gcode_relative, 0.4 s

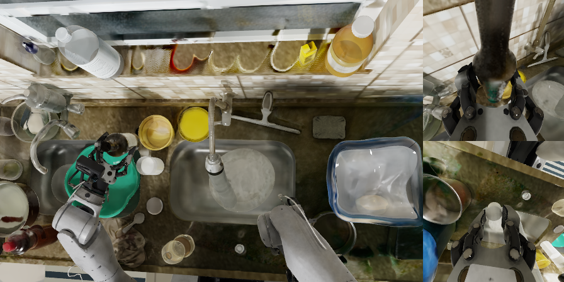R 270 -211 143, -31 -2 -95, -30 95 8, 34. L 536 228 260, 90 -42 -11, -43 -89 -17, 70. Camera 450 -194 1290, 9 16 -98, 3 -99 -16

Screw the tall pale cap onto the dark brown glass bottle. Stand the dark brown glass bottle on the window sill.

T1 G91 G1 X7.8 Y4.5 Z21.4 A2.2 B-0.1 C-8.0 S0.0
T2 G91 G1 X-25.9 Y-37.9 Z9.1 A1.0 B1.5 C-7.8 S29.8
